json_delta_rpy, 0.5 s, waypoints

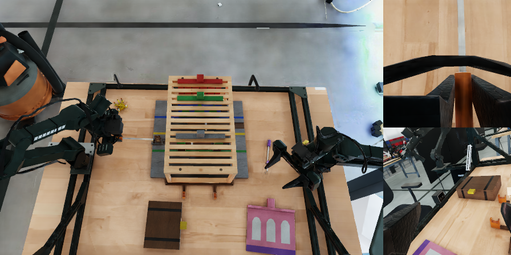R -89 -256 216, -54 84 -10, 82 49 -29, 80. L 96 313 54, -1 -44 -90, -100 -1 2, 14. Camera -297 12 1047, 41 1 -91, 2 -100 0

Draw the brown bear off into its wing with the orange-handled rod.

{"right": {"position": {"x": 0.0, "y": 0.0, "z": 0.3}, "rotation": {"roll": -0.1, "pitch": 0.1, "yaw": 0.0}}, "left": {"position": {"x": 2.0, "y": 1.5, "z": -0.6}, "rotation": {"roll": -0.8, "pitch": -0.3, "yaw": 0.6}, "grip": 0.00}}
